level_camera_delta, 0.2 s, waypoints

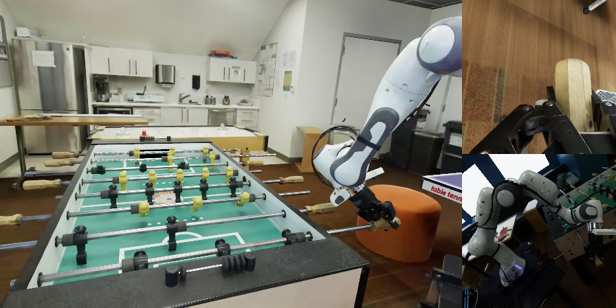R 564 432 836, 73 65 -20, 29 -57 -77, 35. Camera 500, 1 25 97, 100 -6 0

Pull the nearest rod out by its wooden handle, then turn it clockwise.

R498498502499502500465
